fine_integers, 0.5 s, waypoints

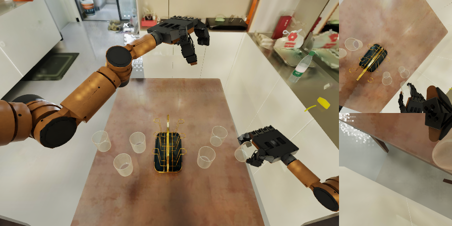R 480 -396 85, -6 15 -99, -94 31 10, 45, tips -88 -63 157, -120 -140 143, -84 -146 144, -37 -91 42, -19 -109 35. L 709 -105 470, -12 -44 -89, 98 -18 -4, 105, tips -94 60 159, -143 171 147, -119 193 145, -37 91 43, -18 109 35. Base. Head 0 49. Camera 99 3 799, 67 -2 -74, 0 -100 2
47966,-39601,8474,-17997,25106,2465,4499,-8816,-6282,15730,-11951,-14027,14272,-8405,-14629,14436,-3747,-9052,4223,-1882,-10918,3547,70912,-10546,47045,21580,18149,-5559,10542,-9362,6034,15927,-14315,17148,14733,-11907,19303,14544,-3686,9053,4276,-1841,10911,3486,0,0,0,7,8478

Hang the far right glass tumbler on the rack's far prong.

47924,-39595,15235,-17994,25094,2451,3969,-8797,-6273,15734,-11934,-14007,14273,-8374,-14582,14416,-3764,-9061,4190,-1918,-10938,3472,70907,-10542,47029,21582,18159,-5559,10449,-9363,5987,15957,-14237,17069,14771,-11836,19226,14583,-3689,9058,4277,-1839,10914,3500,-2,0,-1,0,8467
